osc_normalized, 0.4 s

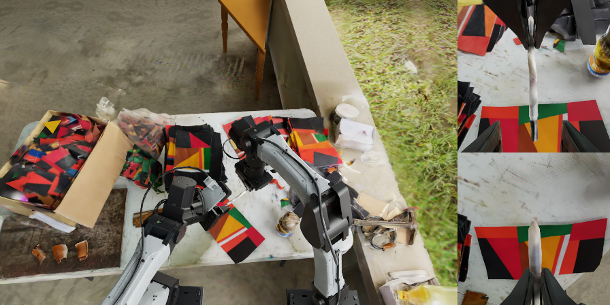R 304 -12 153, -7 5 -100, -79 -62 2, 8. L 237 73 173, 50 -63 -60, -78 -62 0, 43. Camera -122 45 970, 56 1 -83, 2 -100 0

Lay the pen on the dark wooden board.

[0.000, -0.006, 0.012, 0.005, -0.012, 0.001, 0.96, 0.003, -0.001, 0.003, 0.001, -0.007, -0.003, 0.15]
